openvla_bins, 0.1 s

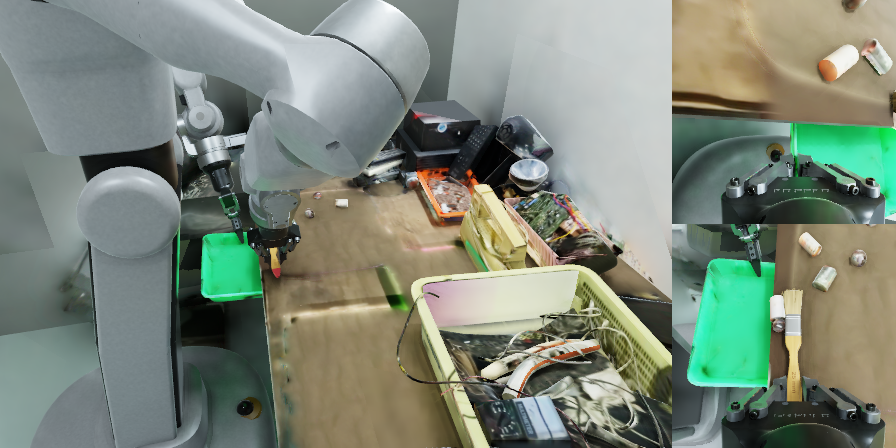R -118 72 963, -9 51 86, 98 -12 17, 17. L -221 36 1172, 32 95 1, 16 -4 -99, 5. Camera 600, 0 -84 -54

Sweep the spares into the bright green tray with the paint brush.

123 128 126 128 129 127 0 128 128 128 128 128 128 0
